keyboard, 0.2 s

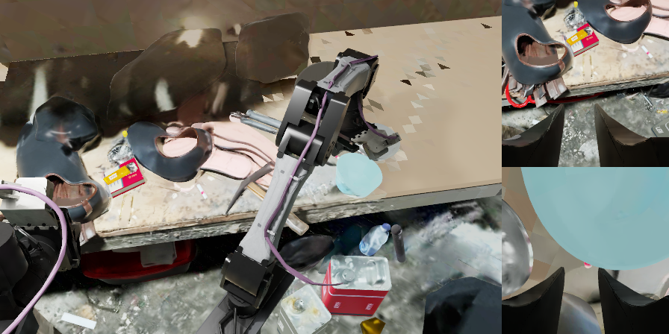R 233 824 682, 17 95 -25, -81 -1 -58, 33. L -298 616 344, -2 33 94, 100 0 2, 30. Camera 854, 1 80 61, 100 -1 0

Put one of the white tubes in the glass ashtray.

R> x1
